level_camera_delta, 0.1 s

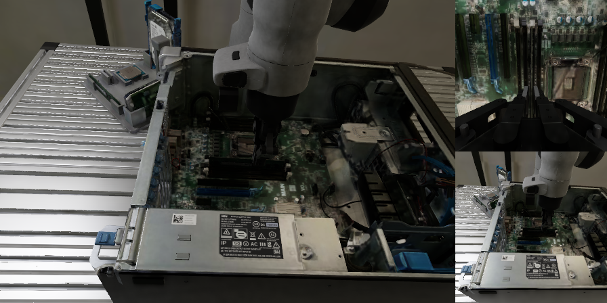R 89 398 373, 1 100 -1, 1 1 100, 7. Camera 465, 6 72 69, 100 -8 0

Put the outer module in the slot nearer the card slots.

R499485503500500500501
